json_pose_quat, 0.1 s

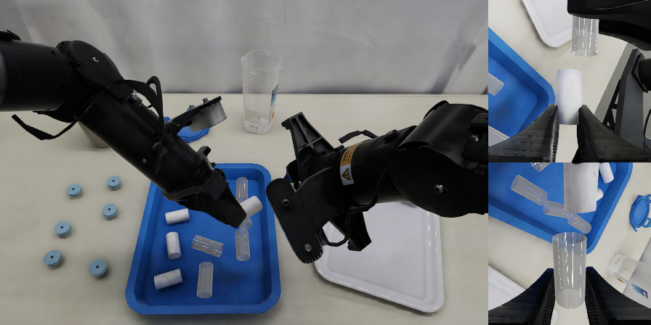R 292 -83 166, 50 33 -80, 65 47 60, 22. L 252 2 166, -21 -67 -71, -62 -47 63, 14. Camera 19 -16 506, 68 0 -73, 1 -100 1
{"right": {"position": [0.292, -0.083, 0.166], "rotation": [0.153, 0.435, 0.844, 0.275], "gripper": 0.022}, "left": {"position": [0.252, 0.002, 0.166], "rotation": [0.377, 0.857, -0.350, 0.031], "gripper": 0.014}}

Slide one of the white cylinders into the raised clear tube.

{"right": {"rotation": [0.154, 0.434, 0.844, 0.275], "gripper": 0.000}, "left": {"position": [0.255, -0.006, 0.168], "rotation": [0.380, 0.857, -0.348, 0.026], "gripper": 0.011}}
